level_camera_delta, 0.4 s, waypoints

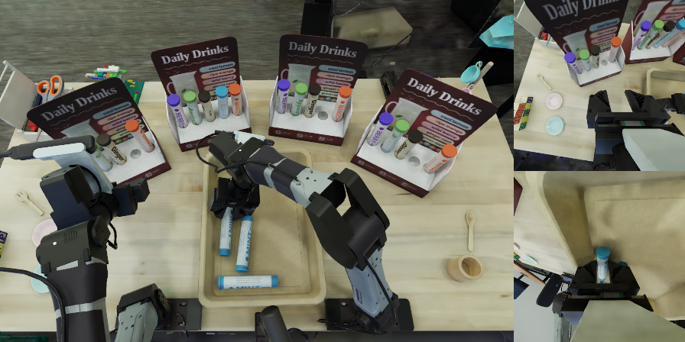R -92 820 251, -31 93 -21, 95 32 -2, 26. L -316 658 281, -10 71 70, 99 1 14, 49. Camera 844, -1 90 43, 100 2 0

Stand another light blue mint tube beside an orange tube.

R501467507504500502483 L500500500500500500501
